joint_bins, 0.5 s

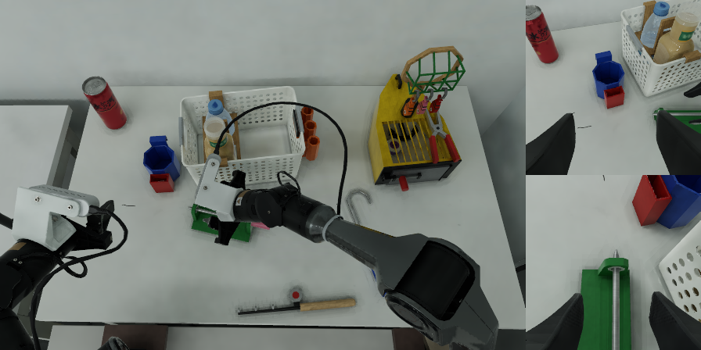R joints 51 117 -81 33 21 -57, 301 139 93, 26 60 -75, 96 -23 16, 45. L joints 42 46 -42 -51 64 65, 237 309 268, 80 -17 -57, -21 -98 -1, 56. Camera 3 14 854, 44 3 -90, 2 -100 -3

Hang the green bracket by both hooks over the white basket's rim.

128 132 124 128 129 128 134 128 128 128 128 128 128 161
